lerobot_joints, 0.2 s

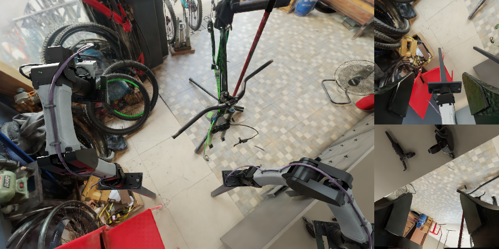R joints -135 103 70 -39 -12 56, -218 -617 1088, -7 -36 -93, 15 92 -37, 87. L joints 11 86 109 -87 6 11, 277 350 1324, 46 -2 -89, -3 -100 1, 87. Camera -138 -6 1908, 45 -3 -89, -3 -100 1
{"right_j1.pos": -135.2, "right_j2.pos": 102.8, "right_j3.pos": 69.8, "right_j4.pos": -38.7, "right_j5.pos": -11.6, "right_j6.pos": 56.4, "right_grip.pos": 100, "left_j1.pos": 10.7, "left_j2.pos": 85.9, "left_j3.pos": 109.0, "left_j4.pos": -86.7, "left_j5.pos": 6.1, "left_j6.pos": 10.9, "left_grip.pos": 100}

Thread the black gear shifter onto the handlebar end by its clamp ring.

{"right_j1.pos": -137.7, "right_j2.pos": 105.3, "right_j3.pos": 70.0, "right_j4.pos": -40.4, "right_j5.pos": -16.8, "right_j6.pos": 66.9, "right_grip.pos": 100, "left_j1.pos": 10.7, "left_j2.pos": 85.9, "left_j3.pos": 109.0, "left_j4.pos": -86.7, "left_j5.pos": 6.1, "left_j6.pos": 10.9, "left_grip.pos": 100}
